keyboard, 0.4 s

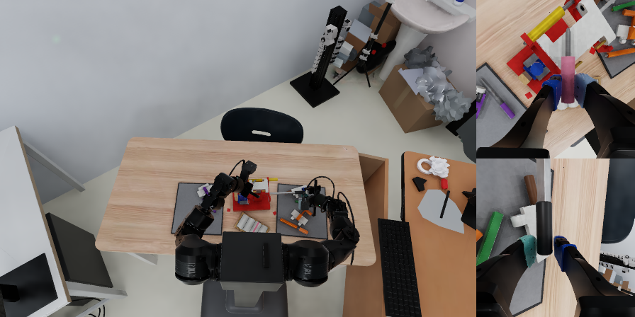R 270 1178 457, -46 63 62, -3 -71 70, 15. L 21 1045 426, 41 88 24, 77 -20 -60, 12. Camera 1246, -2 88 47, 100 2 0

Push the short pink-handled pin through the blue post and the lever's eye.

R> x15 L> d32 r8 w6 k2 e8 l2 x12
